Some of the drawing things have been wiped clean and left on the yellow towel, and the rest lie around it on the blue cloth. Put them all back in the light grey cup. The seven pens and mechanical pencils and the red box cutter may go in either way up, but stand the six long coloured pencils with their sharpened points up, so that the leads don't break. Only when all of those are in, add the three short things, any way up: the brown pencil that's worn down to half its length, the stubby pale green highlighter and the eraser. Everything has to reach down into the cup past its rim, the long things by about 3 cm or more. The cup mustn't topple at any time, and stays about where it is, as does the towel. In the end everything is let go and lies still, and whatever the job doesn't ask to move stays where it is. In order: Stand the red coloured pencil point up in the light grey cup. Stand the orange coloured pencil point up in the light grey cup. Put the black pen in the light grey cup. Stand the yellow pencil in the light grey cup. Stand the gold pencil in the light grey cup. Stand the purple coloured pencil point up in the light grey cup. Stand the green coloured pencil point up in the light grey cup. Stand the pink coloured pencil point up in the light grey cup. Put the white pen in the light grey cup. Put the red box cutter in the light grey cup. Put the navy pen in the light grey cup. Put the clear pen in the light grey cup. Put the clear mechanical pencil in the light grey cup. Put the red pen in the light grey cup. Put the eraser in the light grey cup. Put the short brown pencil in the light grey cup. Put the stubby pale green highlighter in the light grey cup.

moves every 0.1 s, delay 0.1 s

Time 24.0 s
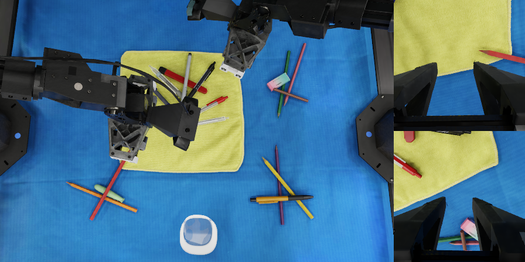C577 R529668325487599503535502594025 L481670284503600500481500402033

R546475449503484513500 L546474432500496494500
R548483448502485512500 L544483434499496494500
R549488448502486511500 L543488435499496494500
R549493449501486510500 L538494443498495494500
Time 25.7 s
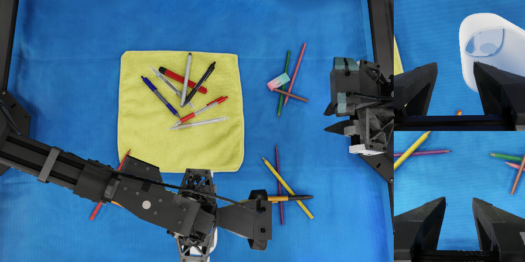C577 R565658290461592500504502600025 L508671247514599499494500400033

R500502499 L501493498
L501494499
L501495500
L500497500
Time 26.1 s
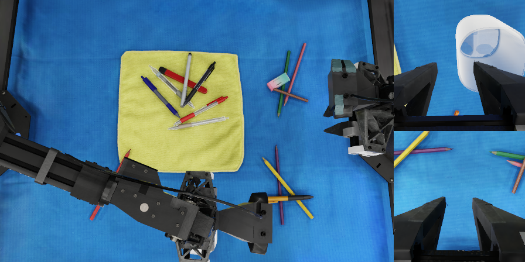C577 R565659290462593500504502600025 L509669246515599499494499400033

hold
hold
hold
hold
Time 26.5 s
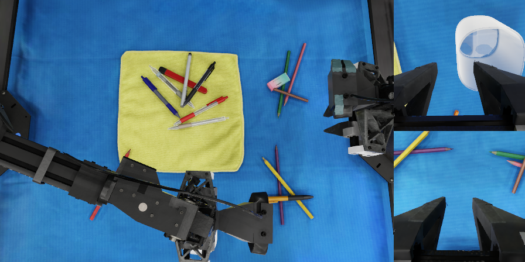C577 R565659290462593500504502600025 L509669246515599498494499400033

hold
L499505500
L499510500
L498519500500500501493
L497525500501500502493
L496527500501500502491
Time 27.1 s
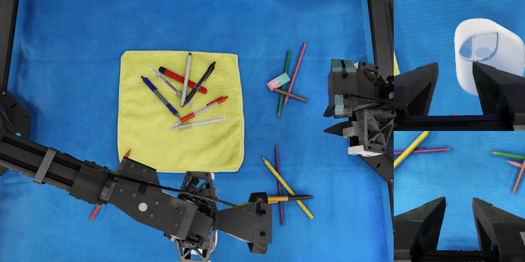C577 R565659290462593500504502600025 L509671246517598498495498400027

L495528500501500503495
L495526501501500503495
L496522501501500503500
L496518501501500503500
